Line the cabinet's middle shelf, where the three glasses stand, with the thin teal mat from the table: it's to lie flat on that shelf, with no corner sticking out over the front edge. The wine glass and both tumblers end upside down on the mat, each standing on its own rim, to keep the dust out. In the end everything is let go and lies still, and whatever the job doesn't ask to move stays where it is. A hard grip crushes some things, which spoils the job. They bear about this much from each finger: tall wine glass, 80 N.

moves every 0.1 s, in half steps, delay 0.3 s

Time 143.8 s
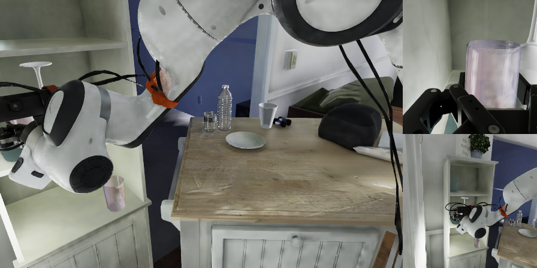C524 R393561401427500569569502573061e535496335

R479526515
R483528510
R486524507
R489524506
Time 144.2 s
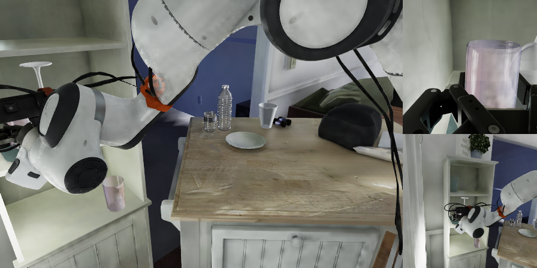C524 R390562403427500568568501573061e532500336

R489522506
R489520506
R489514506
R489510506
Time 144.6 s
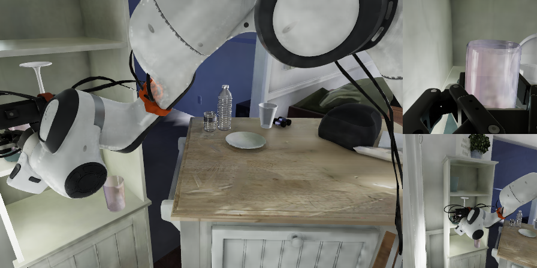C524 R390565403427501568568501573061e531501336

R489510506
R489510506
R489510506
R491510505
R494510504
R497510503
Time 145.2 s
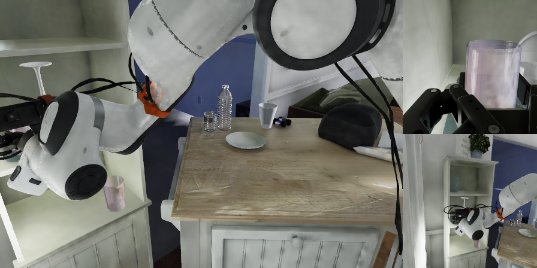C524 R389566403427501568568500573061e531502337

R499510502
R502510501
R503510499
R503510499
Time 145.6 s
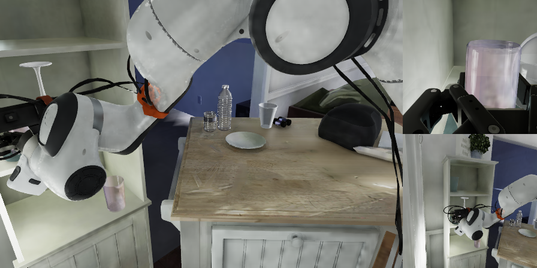C524 R388566404426500568568500574061e530503337

R503510499498500499525
R503508499498500499525
R503506499498500499525
R500500500498500499519
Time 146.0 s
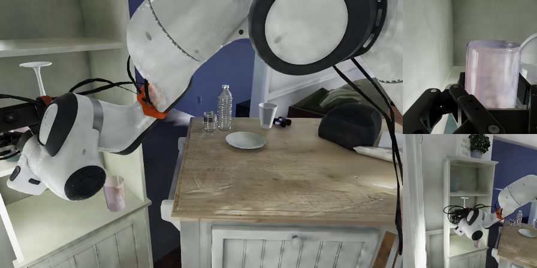C524 R388566404426499568568500574061e530503338

R498486499500500500510
R498474499
R510472487
R525474475
